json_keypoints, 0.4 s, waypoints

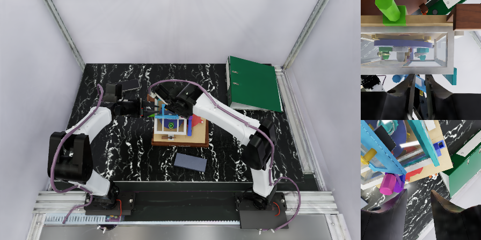R 327 -19 220, 60 -1 -80, 71 -46 54, 35. L 345 125 181, 37 -73 -58, 82 -3 57, 16. Camera -178 10 968, 51 1 -86, 0 -100 -1
{"right": {"points": [255.2, -17.7, 315.9, 307.4, -6.2, 204.9, 346.6, -31.5, 234.5]}, "left": {"points": [300.1, 212.2, 250.3, 359.4, 124.2, 191.4, 330.1, 125.3, 171.1]}}

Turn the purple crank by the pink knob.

{"right": {"points": [258.2, -10.6, 302.0, 306.4, -27.2, 189.9, 347.4, -4.1, 217.4]}, "left": {"points": [300.1, 212.3, 250.4, 359.5, 124.3, 191.5, 330.0, 125.4, 171.1]}}
